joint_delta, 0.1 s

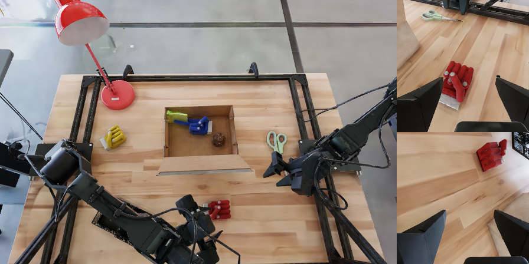R joints 35 45 22 -29 12 -43, -102 -250 94, -19 61 -77, 33 78 53, 61. L joints -37 130 103 -30 -45 -46, -227 -45 113, 33 -73 -60, -92 -40 -2, 65. Camera -253 8 834, 40 -2 -92, -2 -100 1

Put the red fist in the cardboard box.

R454534518473486443501 L500500500500500500501
